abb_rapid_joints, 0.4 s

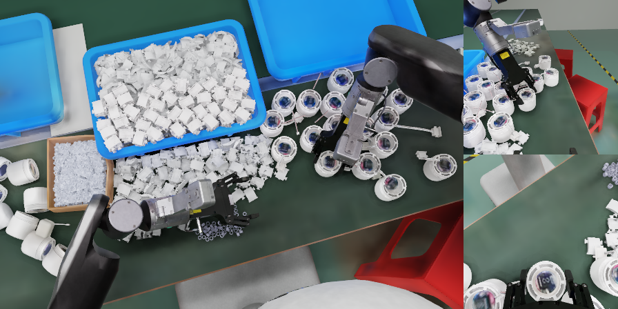R joints 97 43 -133 -73 36 -42 71, 339 -223 55, -47 33 -82, 58 81 -1, 52. L joints -9 37 32 -111 -14 21 -57, 292 -19 112, 1 -90 -43, -100 -1 0, 69. Camera 181 37 952, 24 -5 -97, -22 -97 0
T_ROB_R: MoveAbsJ [97.0,43.5,-132.9,-73.4,36.0,-42.1,71.1], vmax, fine, tool0;
T_ROB_R: g_MoveTo 52.1;
T_ROB_L: MoveAbsJ [-9.5,37.4,32.3,-111.4,-14.3,20.9,-57.5], vmax, fine, tool0;
T_ROB_L: g_MoveTo 69.4;

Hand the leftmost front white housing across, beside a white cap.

T_ROB_R: MoveAbsJ [107.6,49.2,-132.7,-82.9,41.5,-34.3,77.1], vmax, fine, tool0;
T_ROB_R: g_MoveTo 11.5;
